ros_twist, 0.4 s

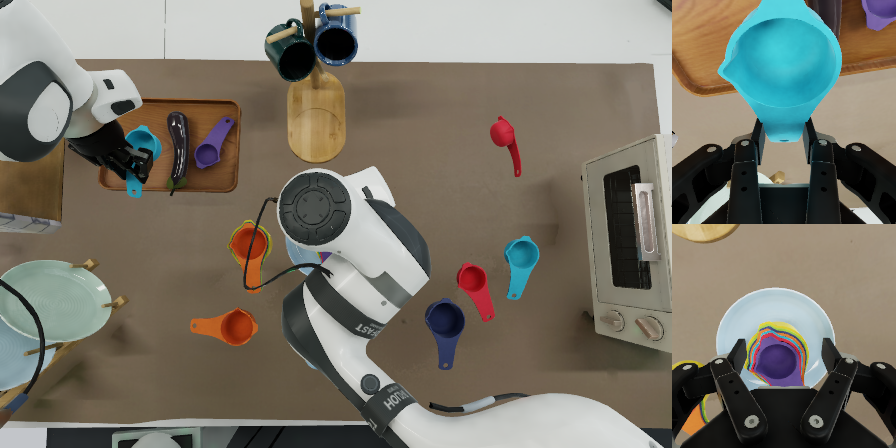R 546 -10 106, 11 -6 -99, -30 -95 3, 77. L 631 385 109, -29 8 -96, -21 -98 -2, 36. Camera 461 -5 753, 11 0 -99, 0 -100 0

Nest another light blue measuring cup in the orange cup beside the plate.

right_twist: {linear: {x: 0.074, y: -0.127, z: -0.003}, angular: {x: 0.01, y: 0.02, z: -0.29}}
right_gripper: {position: 0.077}
left_twist: {linear: {x: -0.063, y: -0.080, z: 0.015}, angular: {x: 0.02, y: 0.05, z: 0.09}}
left_gripper: {position: 0.000}
